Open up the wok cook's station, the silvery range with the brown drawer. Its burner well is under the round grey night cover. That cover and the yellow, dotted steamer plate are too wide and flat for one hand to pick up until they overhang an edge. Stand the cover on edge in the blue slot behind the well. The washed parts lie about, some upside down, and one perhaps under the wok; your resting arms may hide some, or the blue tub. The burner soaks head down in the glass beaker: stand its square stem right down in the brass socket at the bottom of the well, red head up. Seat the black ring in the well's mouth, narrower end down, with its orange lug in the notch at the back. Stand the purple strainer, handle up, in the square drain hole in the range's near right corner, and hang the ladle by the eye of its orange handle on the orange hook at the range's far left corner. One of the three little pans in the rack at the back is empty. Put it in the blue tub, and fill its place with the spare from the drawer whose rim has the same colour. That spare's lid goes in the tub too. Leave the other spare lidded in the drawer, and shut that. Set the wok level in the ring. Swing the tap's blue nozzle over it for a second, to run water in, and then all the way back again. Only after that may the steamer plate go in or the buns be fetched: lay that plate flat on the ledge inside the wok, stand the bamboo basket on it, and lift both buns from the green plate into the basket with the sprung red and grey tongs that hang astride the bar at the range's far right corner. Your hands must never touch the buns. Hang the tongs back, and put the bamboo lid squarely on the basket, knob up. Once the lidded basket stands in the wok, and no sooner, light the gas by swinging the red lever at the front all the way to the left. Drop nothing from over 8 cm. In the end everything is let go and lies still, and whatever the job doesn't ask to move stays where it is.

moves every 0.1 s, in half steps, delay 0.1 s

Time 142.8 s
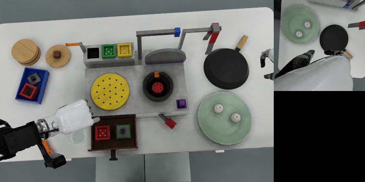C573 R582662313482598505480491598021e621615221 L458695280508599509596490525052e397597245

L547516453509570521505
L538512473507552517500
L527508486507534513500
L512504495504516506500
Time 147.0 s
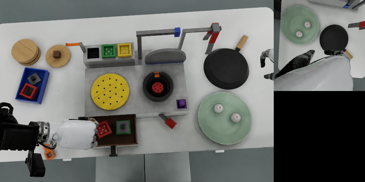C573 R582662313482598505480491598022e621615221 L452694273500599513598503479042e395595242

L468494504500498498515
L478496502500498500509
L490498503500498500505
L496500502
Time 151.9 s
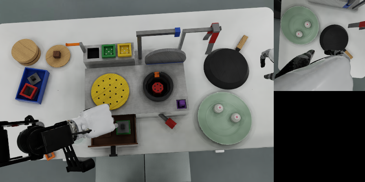C573 R582662313482598505480491598022e621615221 L467690281492600499588508547046e404593250

L503454594511446509490
L500464610515450511490
L496470618515454509490
L498472618514458507490
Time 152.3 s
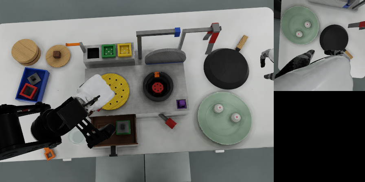C573 R582662313482598505480491598022e621615221 L466682303485599502563507578046e412591255

L498476620512456503490
L500480620512456501490
L496490618510458501490
L498496616508460499490
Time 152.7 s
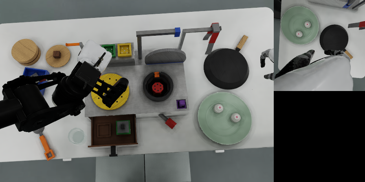C573 R582662313482598505480491598022e621615221 L465677328483598505534501594046e424594262

L497510602504464496490
L494520592504468496490e574542531
L489528549502480498490e549526517
L487526515502492500490
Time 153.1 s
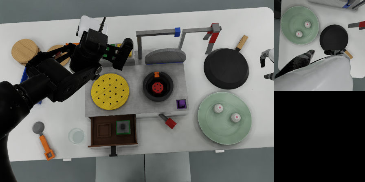C573 R582662313482598505480491598022e621615221 L463679345485599505512497599046e434600267

L486522495
L486516493
L492508495
L494504500e508492499
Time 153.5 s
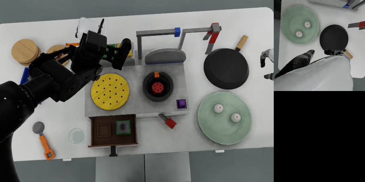C573 R582662313482598505480491598022e621615221 L461682344485599504511497599046e435601268

L496502500e510492499
hold
hold
hold
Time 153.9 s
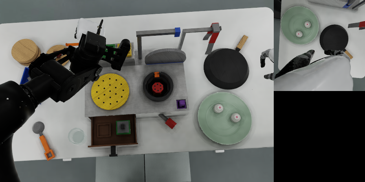C573 R582662313482598505480491598022e621615221 L461682344485599504511497599046e436600268

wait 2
L498506500504500500490
L496510500
L494518498504502500490
L492520499506502500490
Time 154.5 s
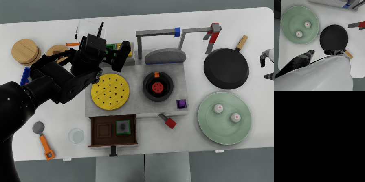C573 R582662313482598505480491598022e621615221 L461684345485599508512494599046e436601268

L494522496e516500501
L496522498e522498502
L504516500
L502520500
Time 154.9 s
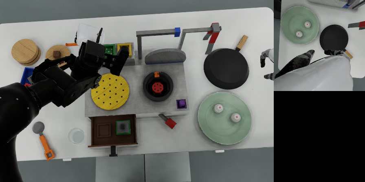C573 R582662313482598505480491598022e621615221 L460688344485598509512493599046e437601268

L500520498
L500514498
L500506500500500500517
L500504500500500500517e510498501
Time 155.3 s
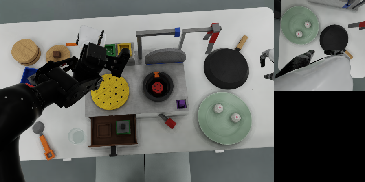C573 R582662313482598505480491598022e621615221 L460690344485598509512493599046e439603269

L500502500500500500515e510498501
L502498502500500502505
hold
hold
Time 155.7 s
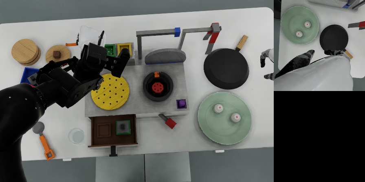C573 R582662313482598505480491598022e621615221 L460691344484598509512493599051e440602269

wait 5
L500488500
L500476498
L501464492500504498496
L501458484500506498500
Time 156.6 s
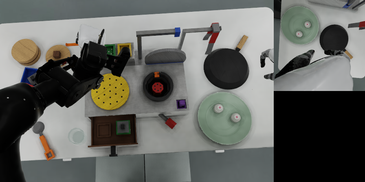C573 R582662313482598505480491598022e621615221 L460688344484598509512493599051e439600268

L504470448502522500500
L508486414502540502500e474434466
L510502384500550500500e473434460
L517500377504554500500
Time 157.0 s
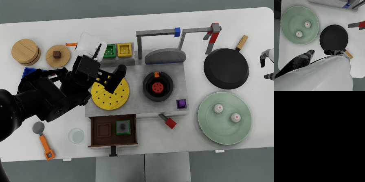C573 R582662313482598505480491598022e621615221 L462684328487598514538492592051e434589262

L521508371500556498494
L521514373496554498494
L519522371492554495494
L521528367490554493500
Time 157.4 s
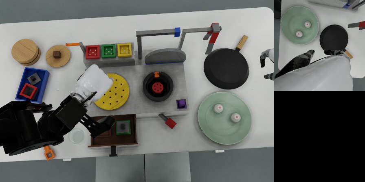C573 R582662313482598505480491598022e621615221 L467687302495598517573492568045e428583257

L519530371486550493495
L519534373484550493500e438530498
L520536379486554495500e430542501
L518536385488554495500
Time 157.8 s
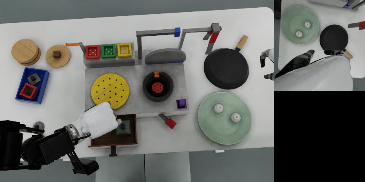C573 R582662313482598505480491598022e621615221 L472693275504600509594493534039e421587257

L514538415496552500500
L510542441502546502500e481548517
L506546472502526502500e475554516
L503546492500508500500
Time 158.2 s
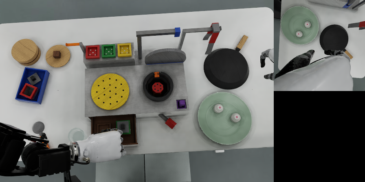C573 R582662313482598505480491598022e621615221 L475700263505600508600494504039e417594259

L500534498
L500522496
L502510498500500500473e486518499
L502504498500500500473e484512497
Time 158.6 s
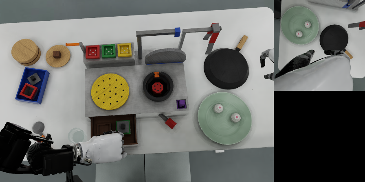C573 R582662313482598505480491598022e621615221 L475706263505600508600495501020e415601262

L500502498498498498492
hold
hold
hold
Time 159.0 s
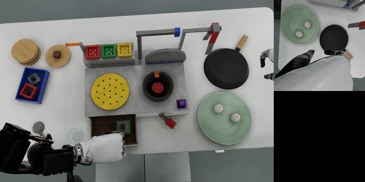C573 R582662313482598505480491598022e621615221 L475706263506600508600494502016e414602261

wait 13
L497502512
L496502524
L495502542
L496502556
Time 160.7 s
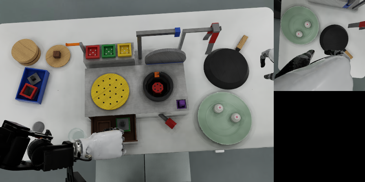C573 R582662313482598505480491598022e621615221 L475706266507600507600493502016e414601261

L496502562e488508497
L494502564e482516497
L494502556
L495502550
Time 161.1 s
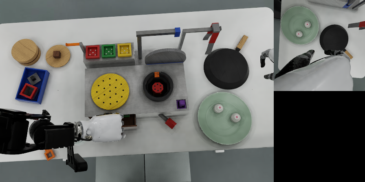C573 R582662313482598505480491598022e621615221 L474706280506600507600494502016e413603261

L495502538
L496502528e482518497
L497502518e476520492
L497502510
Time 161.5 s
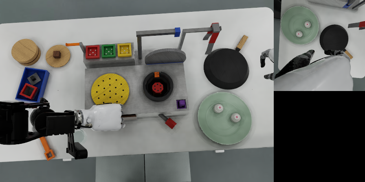C573 R582662313482598505480491598022e621615221 L474706285506600508600494502016e412604261

L498502506500498500522
L498502504500498500522
L498502502500498500510
hold
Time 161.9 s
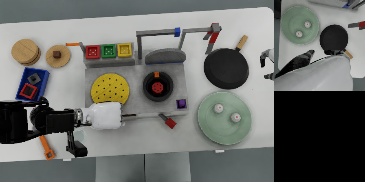C573 R582662313482598505480491598022e621615221 L473706286506600508600494502027e411605261

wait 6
L500490500
L500480500
L496466500
L492458497
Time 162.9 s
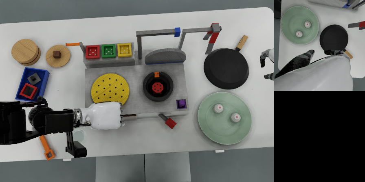C573 R582662313482598505480491598022e621615221 L473704286506600507600494503027e410604260

L467464488498494504500e458478463
L443472478494486506500e445480450
L412482466492476503507
L395490457492470503507
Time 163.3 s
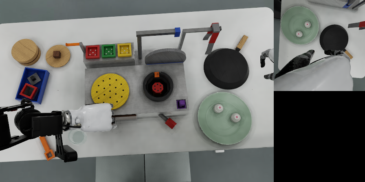C573 R582662313482598505480491598022e621615221 L465698281503600504600497509028e402599251

L391496452492464501509
L395498453494462498507
L397508449494458498508
L399516449496456498507
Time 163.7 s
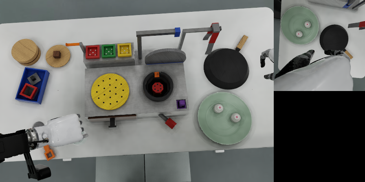C573 R582662313482598505480491598022e621615221 L443699271501600498594500533036e389598232

L405524455500460498506
L409530460502464500505
L432526471502474502500
L455518483502482502500
